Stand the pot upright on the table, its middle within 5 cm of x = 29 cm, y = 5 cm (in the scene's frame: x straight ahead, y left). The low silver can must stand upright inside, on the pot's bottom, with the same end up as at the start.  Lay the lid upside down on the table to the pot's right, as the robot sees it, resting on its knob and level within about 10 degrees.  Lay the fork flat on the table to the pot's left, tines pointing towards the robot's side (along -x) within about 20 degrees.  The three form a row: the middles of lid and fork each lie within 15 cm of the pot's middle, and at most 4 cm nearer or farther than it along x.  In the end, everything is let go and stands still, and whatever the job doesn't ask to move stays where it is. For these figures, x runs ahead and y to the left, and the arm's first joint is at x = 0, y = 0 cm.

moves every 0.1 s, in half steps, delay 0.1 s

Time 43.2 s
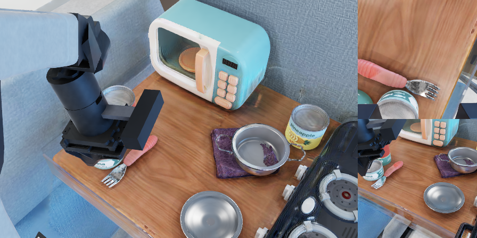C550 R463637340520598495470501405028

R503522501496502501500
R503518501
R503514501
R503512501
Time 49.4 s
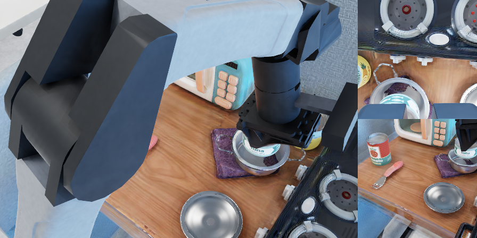C550 R530624337523597493446507416003

R505480502
R505482502
R503486501
R501488502
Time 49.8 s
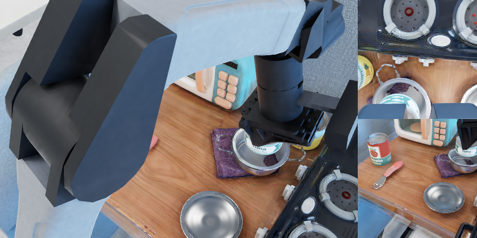C550 R531622337523597494446507416003

R501490502
R501490502
R501490502
R500492500
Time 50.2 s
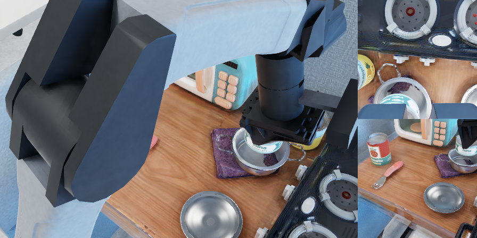C550 R531622337523597494446508416003

R500494500
R500494500
R500494500
R500494500
R500494500
R500494500
R500496500
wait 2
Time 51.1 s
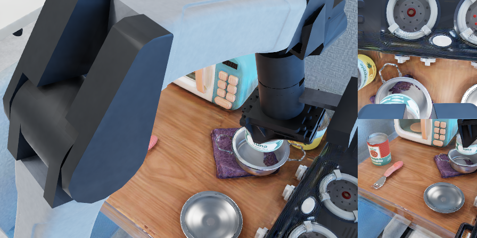C550 R531621337523597495446509416003

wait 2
R503516501496502501497
R505530502
R505548502494502507497
R503562501491502510497
R500572500488502513497
R500570500488502513497
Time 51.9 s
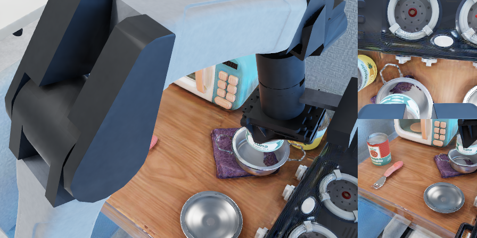C550 R531624337522597494446507416003

R502564499489502511497
R503556501492502507497
R503554501492502507497
R503556501492502507497
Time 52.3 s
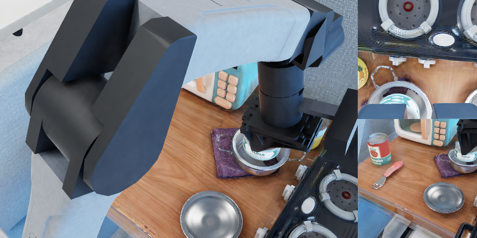C550 R531628337520598492446504416003

R500558500491502510497
R500558500491502510497
R500554500492502507497
R502546499494502507497
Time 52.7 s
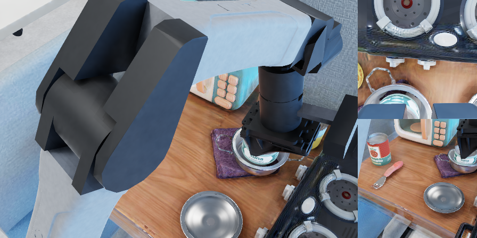C550 R531631337517598490446501416003

R503540501495502504497
R500540500494502507497
R499540498494502507497
R499540498494502507497
R499540498494502507497
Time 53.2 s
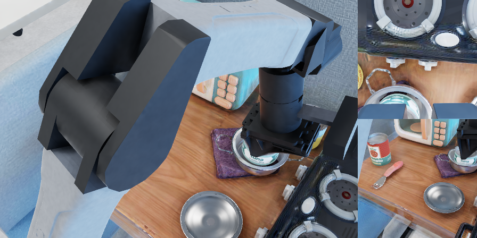C550 R531632337517598489446500416003

R500532500495502504497
R500518500
R502506499
R499506498
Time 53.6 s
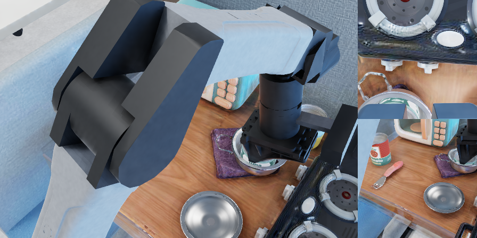C550 R531635338516598488445498416003

R499506498
R499504496
R499504496
R499504496
R499504496
R499504496
R499504496
R499504496
R499490498501500497514
R500476500503500497508
R503448501507500491507
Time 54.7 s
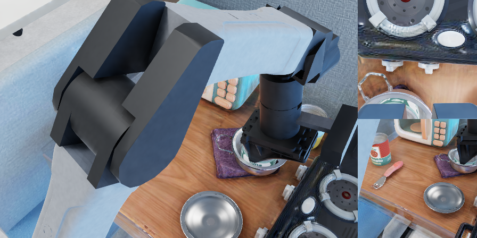C550 R531636338516598488445499416012

R506420504513500484495
R506422504513500484500
R503428503512500487500
R501446502509500490500
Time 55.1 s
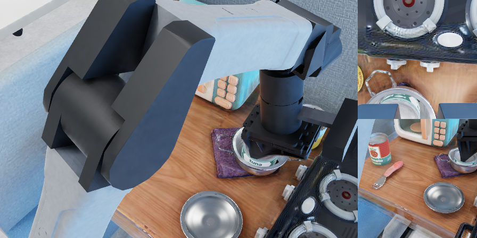C550 R532631338519598491445503416010

R500460500506500493500
R499462498506500493500
R499462498506500493500
R499464498504500494500
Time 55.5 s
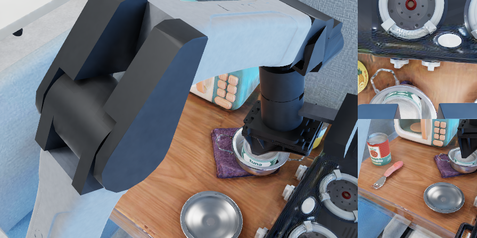C550 R532629338521598492445505416010

R499476498
R500490500
hold
hold
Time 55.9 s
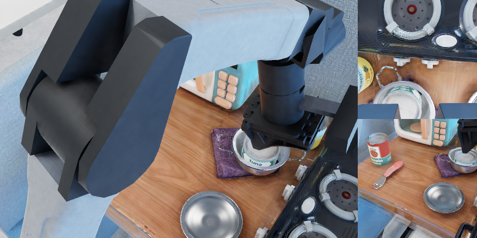C550 R532626338522597493445507416010

hold
R490502487494500507540
R480506471490502513540
R487516479491502510530
R499526492494500507508
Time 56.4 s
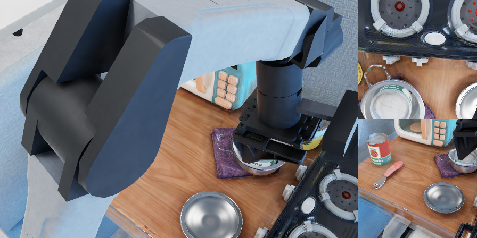C550 R529626335517598489445500417054

R501536497494500507500
R499544498493500509500
R499550498491500510500
R499554498491500510500
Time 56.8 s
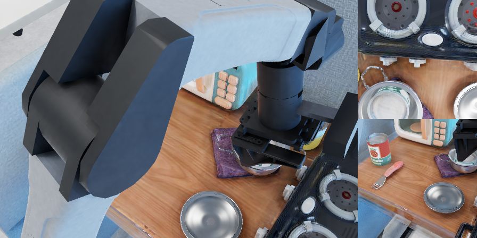C550 R529628335516598488445499417054

R499550498491500510500
R502548499493500509500
R502548499493500509500
R502546499494500507500
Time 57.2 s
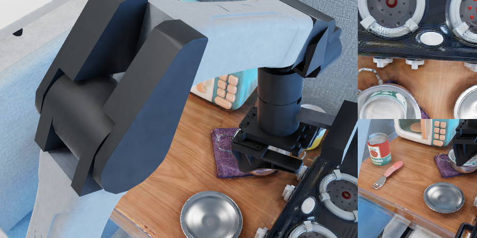C550 R528631334513598485445495417054

R503538501496500506500
R503532501496500506500
R502532499496500506500
R503532501496500506500
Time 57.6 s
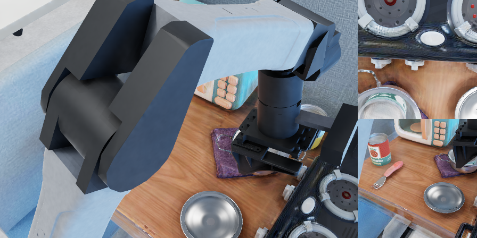C550 R529632334513598485445495417054

R503532501496500506500
R503526501
R505510502
R505504502
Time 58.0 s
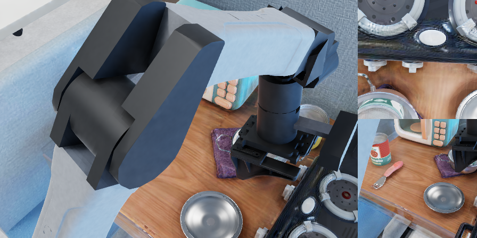C550 R528635334511598483445492417054

R503504503
R501504502
R499504503
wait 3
R498502501500500500460
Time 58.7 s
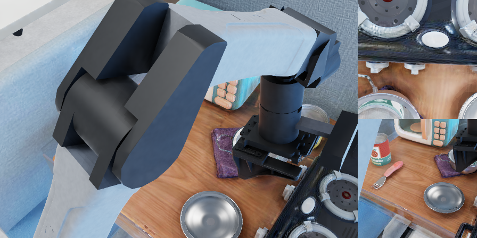C550 R529636334511598483445492417054

R498502501500500500460
R494502496499500503461
R494500496499500503482
R494502496498500501489
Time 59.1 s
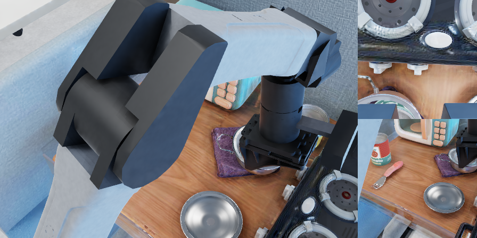C550 R530636335512598484445493417012

R494500496498500501489
R494500496498500501489
R494496496
R497488497502500499490
R497476499505500496490
R498462501506500493490
R497444499509500490490
R501426502512500487490
R503430503512500487490
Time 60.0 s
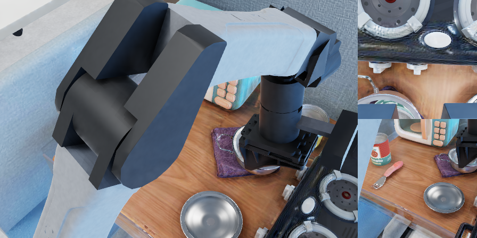C550 R529634334512598485445494417011

R504438505512500487490
R504448505510500487490
R503454503509500490490
R503456503507500491490
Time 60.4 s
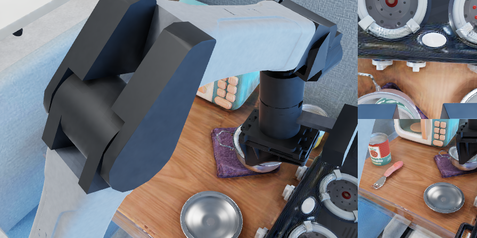C550 R529632334513598486444495417011

R503456503507500491490
R503460503507500491490
R503470503506500493490
R501486502
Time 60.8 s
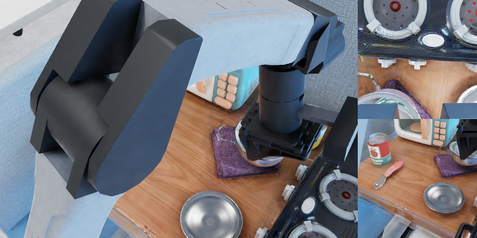C550 R530626335518598489444501417011

hold
R500504500
R500504500
R500504500
R500504500
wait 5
R475496486500488500490
R450488473497476499490
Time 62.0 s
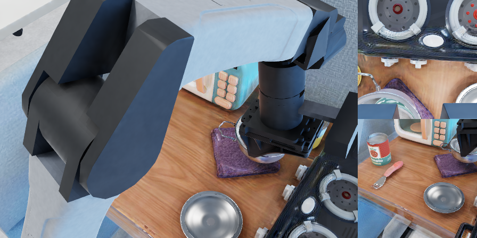C550 R529627334517598489445500417011

R447480470499472498490
R446464474504466494490
R443462476505462491490
R445470475502464495490
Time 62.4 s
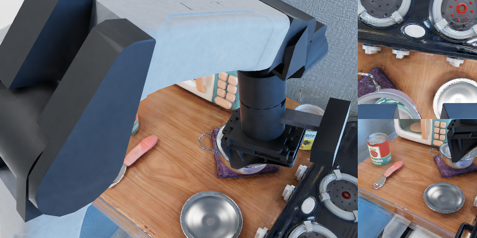C550 R519624327518598490456499410011

R443476476502462495490
R437480472503460497490
R445484475501464497490
R444498484503460497490
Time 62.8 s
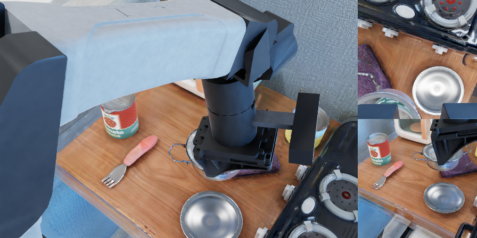C550 R509621322520598493472499404011

R435516489503456497490
R427536491499454498490
R436544498499458498490
R451542502500464500490
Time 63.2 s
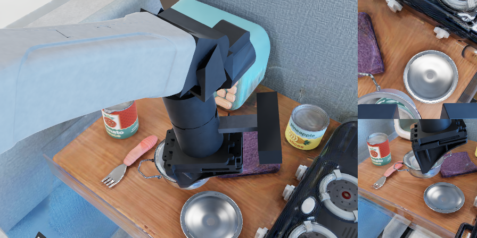C550 R499626320523597498493499400011

R466540501497474503490
R479534502497482503490
R489530504497488503490
R488530503494492507490
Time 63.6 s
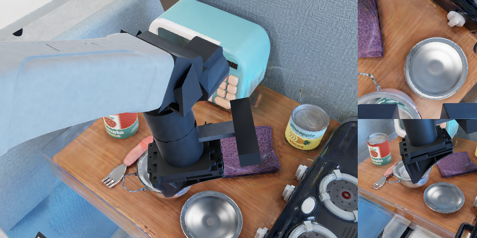C550 R495631320523597498502498400011

R490532502492492507490
R490534502494492507490
R490532502494492507490
R489530500494494507490
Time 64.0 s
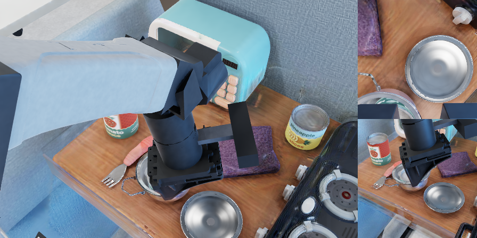C550 R494635320521598496504495400011

R489530500494494507490
R490526502496494506490
R490522502496494506490
R489520500496494506490
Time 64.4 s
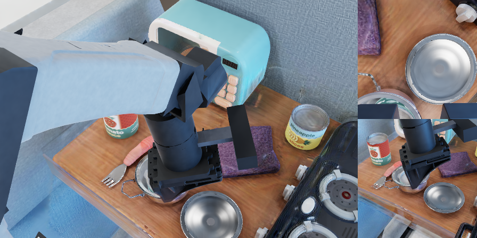C550 R494636320521598495504494400011

R490520497496494506490
R490518497496494506490
R488518498496494506490
R490516497495496504490
R490514497497496503490
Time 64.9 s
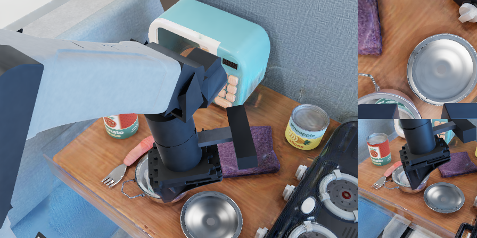C550 R494637321520598495506494400011

R491510495
R493508494
R493508494
R493508494
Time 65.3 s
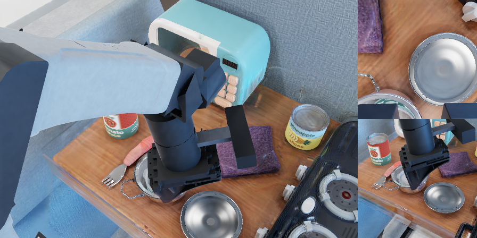C550 R494637321520598495507494400011

R493508494
R493508494
R493508494
R493508494
R493508494
R493508494
R493508494
R493508494497500503518
R493508494497500503518
R493508494497500503516
R495506498
R495504498
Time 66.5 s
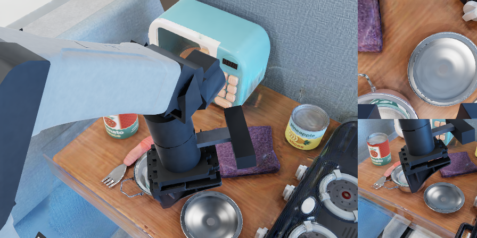C550 R494638321519598495508493401028

R497504497
R497504497
R497504497
R497492499504502499500
R499480503507502495500
R502456506515502490500
R506434510524502484500
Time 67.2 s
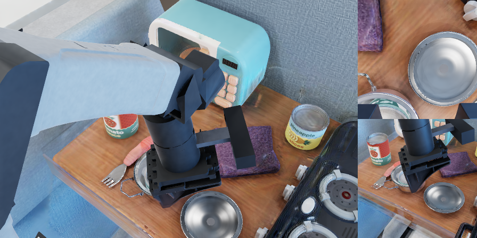C550 R493637320520598495508494401028

R512416514530504479500
R516406519532504477500
R489418526529492482500
R462428535526480485500
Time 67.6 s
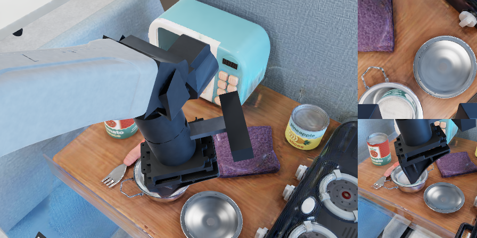C550 R492627323528596510512506401028

R461442531522480489500
R457446528520480490500
R458450525518482491500
R457448526518480491500
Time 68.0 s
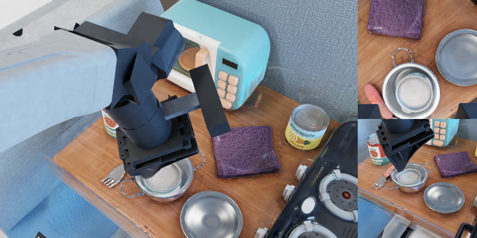C550 R484623328528594519525512404028

R476454516516490491500
R484456513514492492500
R486458512514494492500
R483456516516492491500
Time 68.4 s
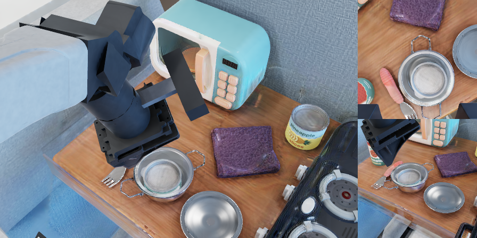C550 R479621330527593524534514407028

R486456514516494491500
R493456514517496493500
R494458513515498494500
R494458513515498494500
